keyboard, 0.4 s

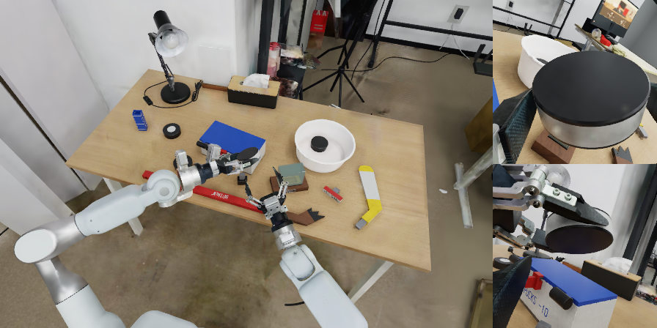R 40 767 552, -36 -26 90, 92 -28 29, 96. L 15 754 610, 89 9 45, 43 -52 -74, 76. Camera 952, 0 79 61, 100 0 0

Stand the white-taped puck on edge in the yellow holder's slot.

R> a10 r1 s5 i1 q1 l1 L> x41
